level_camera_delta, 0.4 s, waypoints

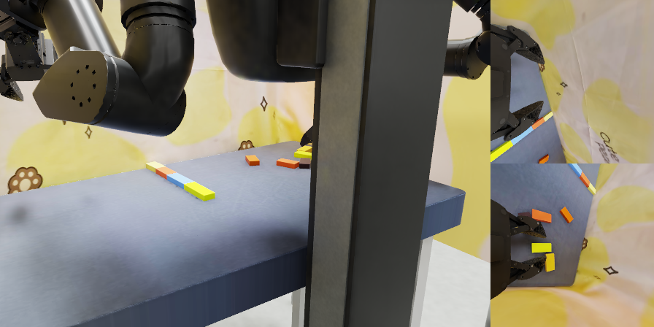R 179 283 1149, -56 73 38, 56 1 83, 49. L -404 119 848, -22 61 76, 95 -3 30, 92. Camera 332, 0 29 96, 100 0 0

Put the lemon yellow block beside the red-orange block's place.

R498529505500500500499
